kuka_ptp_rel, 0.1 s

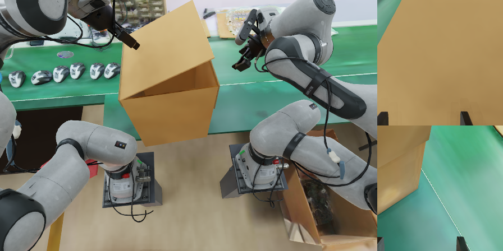R joints 26 -73 -17 -169 -6 123 -42, 301 -209 356, 36 32 -88, 84 -51 16, 72. L joints -21 -62 7 -144 -12 103 37, 284 175 495, 24 -39 -89, -81 -58 4, 72. Camera -259 38 965, 43 -4 -90, -9 -100 0

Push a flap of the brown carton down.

R: PTP_REL {A1 1.51, A2 0.06, A3 -0.34, A4 0.01, A5 -0.10, A6 0.02, A7 -1.04}
R: GRIP(71.4)
L: PTP_REL {A1 -1.11, A2 0.46, A3 0.26, A4 -0.87, A5 -0.54, A6 0.95, A7 1.63}
L: GRIP(71.8)
